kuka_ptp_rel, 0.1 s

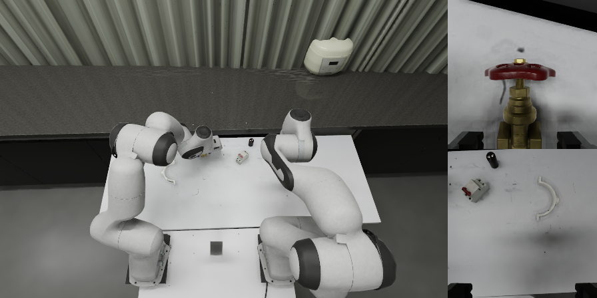R joints -1 -38 0 -160 -1 120 45, 321 -297 312, -3 -2 -100, -1 -100 2, 78. L joints -17 34 -6 -127 38 165 -30, 496 62 27, 16 5 -99, 30 -95 0, 55. Camera -191 -23 1260, 50 -2 -86, -1 -100 2

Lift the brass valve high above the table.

L: PTP_REL {A1 -0.20, A2 0.48, A3 0.23, A4 0.28, A5 0.16, A6 0.17, A7 -0.15}
L: GRIP(43.5)
